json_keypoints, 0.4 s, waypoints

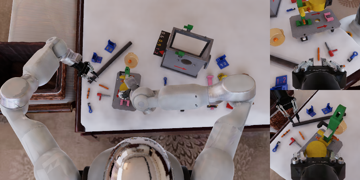R 430 44 125, 43 27 -86, 53 -84 0, 64. L 510 210 52, -22 -51 -83, -91 41 -1, 23. Camera 51 11 1278, 31 -1 -95, 0 -100 1
{"right": {"points": [379.0, 11.2, 228.3, 407.7, 79.0, 124.7, 452.6, 8.1, 124.7]}, "left": {"points": [536.2, 271.6, 151.3, 490.5, 218.9, 51.2, 530.0, 201.3, 51.8]}}

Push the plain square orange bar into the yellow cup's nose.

{"right": {"points": [378.9, 11.1, 228.3, 418.6, 61.5, 124.6, 441.5, 25.4, 124.6]}, "left": {"points": [539.7, 283.0, 145.0, 494.4, 237.4, 41.3, 534.5, 218.4, 41.6]}}
